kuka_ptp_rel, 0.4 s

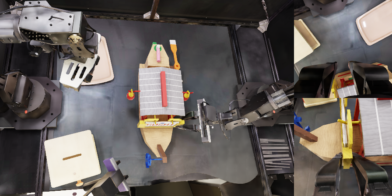R joints 23 -1 52 -128 27 145, -103 -62 108, 0 86 -51, 100 0 -1, 14. L joints -4 -25 14 2 102 -165, -4 249 290, 2 1 -100, 95 -32 1, 18. Camera -255 197 861, 31 -18 -93, -4 -98 18

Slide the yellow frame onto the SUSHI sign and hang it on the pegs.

R: PTP_REL {A1 0.23, A2 -0.06, A3 -0.09, A4 1.36, A5 0.13, A6 -1.05}
R: GRIP(22.8)
L: GRIP(18.0)
